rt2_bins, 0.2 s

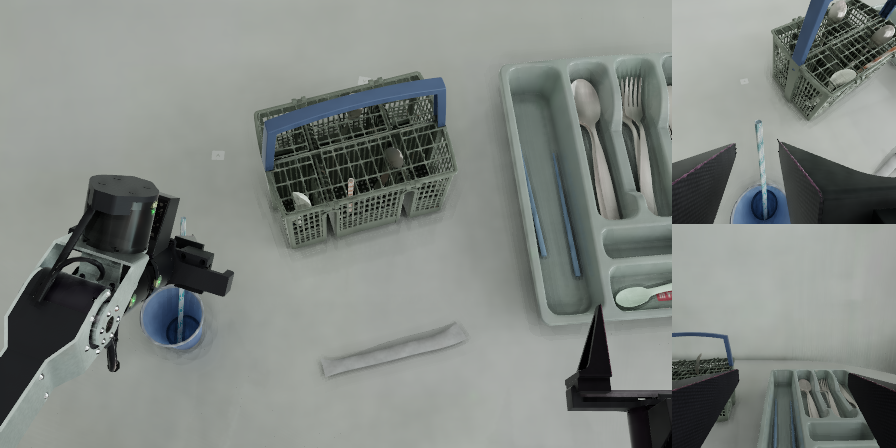R 236 -303 218, 100 -4 1, -4 -100 0, 89. L 351 170 175, 55 -19 -81, -34 -94 -1, 31. Camera 40 7 969, 38 -1 -93, -4 -100 0

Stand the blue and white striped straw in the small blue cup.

0 128 128 128 128 128 128 0 114 133 150 128 128 128 164
